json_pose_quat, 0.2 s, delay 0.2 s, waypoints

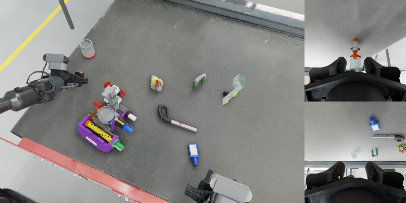R 284 -328 179, 82 -3 -57, 3 100 0, 39. L 504 272 70, 74 17 -65, -24 97 -3, 36. Camera 131 -195 760, 46 17 -87, 35 -94 0
{"right": {"position": [0.284, -0.328, 0.179], "rotation": [0.465, 0.015, 0.885, -0.008], "gripper": 0.039}, "left": {"position": [0.504, 0.272, 0.070], "rotation": [0.416, -0.117, 0.901, 0.039], "gripper": 0.036}}

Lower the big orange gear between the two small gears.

{"right": {"rotation": [0.464, 0.017, 0.886, -0.008], "gripper": 0.041}, "left": {"position": [0.518, 0.271, 0.058], "rotation": [0.416, -0.117, 0.901, 0.041]}}
